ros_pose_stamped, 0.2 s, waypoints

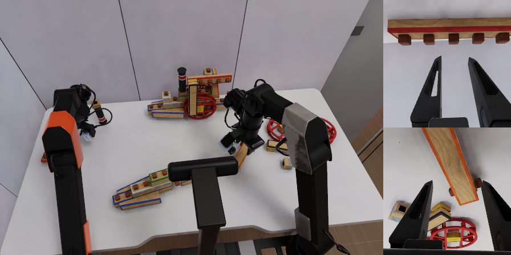R 309 -187 86, 5 -1 -100, 89 45 4, 52. L 450 471 60, 7 70 -71, -99 10 1, 28. Camera -175 45 830, 62 -7 -78, -11 -99 0
right_pose: {position: {x: 0.3088, y: -0.1866, z: 0.0859}, orientation: {x: 0.525, y: 0.850, z: 0.009, w: 0.026}}
right_gripper: {position: 0.0518}
left_pose: {position: {x: 0.4503, y: 0.4707, z: 0.0604}, orientation: {x: -0.618, y: 0.688, z: 0.258, w: 0.281}}
left_gripper: {position: 0.0280}

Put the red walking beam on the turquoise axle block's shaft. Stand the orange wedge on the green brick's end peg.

right_pose: {position: {x: 0.3068, y: -0.1834, z: 0.0997}, orientation: {x: 0.658, y: 0.751, z: 0.029, w: 0.048}}
right_gripper: {position: 0.0511}
left_pose: {position: {x: 0.4496, y: 0.4704, z: 0.0601}, orientation: {x: -0.617, y: 0.689, z: 0.258, w: 0.280}}
left_gripper: {position: 0.0276}
